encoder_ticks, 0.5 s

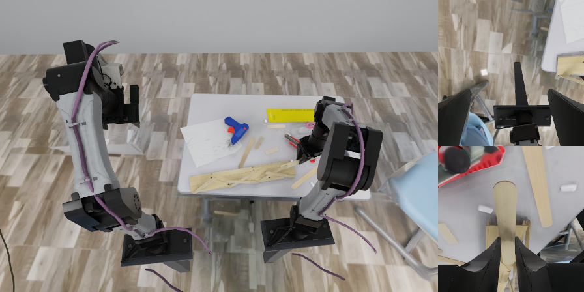R joints -21 94 60 -59 2 57, 235 -295 66, -6 -2 -100, -97 -22 6, 16. L joints 11 85 109 -87 5 11, 274 275 317, 45 0 -89, -2 -100 -1, 87. Camera -165 26 863, 52 -3 -85, -9 -100 -3
1810,3115,2729,1379,2076,2693,16,2173,3020,3293,1056,2103,2171,87

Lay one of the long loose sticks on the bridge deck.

1957,3132,2689,1402,2074,2763,1,2173,3020,3293,1056,2103,2171,87
